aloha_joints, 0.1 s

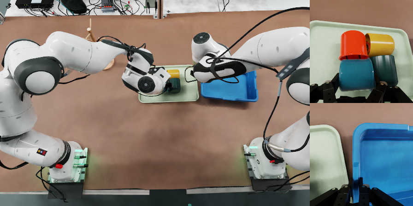R joints 47 18 -8 -127 -8 136 52, 413 -235 68, -3 -21 -98, -12 -97 22, 15. L joints -22 31 -34 -121 83 154 -123, 373 4 69, 43 -22 -88, -5 -97 22, 70. Camera -116 36 1043, 37 1 -93, -2 -100 -2
[-0.376, 0.541, -0.588, -2.115, 1.444, 2.685, -2.142, 0.78, 0.812, 0.313, -0.140, -2.218, -0.138, 2.370, 0.916, 0.17]

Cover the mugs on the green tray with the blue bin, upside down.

[-0.386, 0.580, -0.590, -2.083, 1.412, 2.665, -2.097, 0.34, 0.814, 0.336, -0.140, -2.203, -0.145, 2.372, 0.915, 0.00]
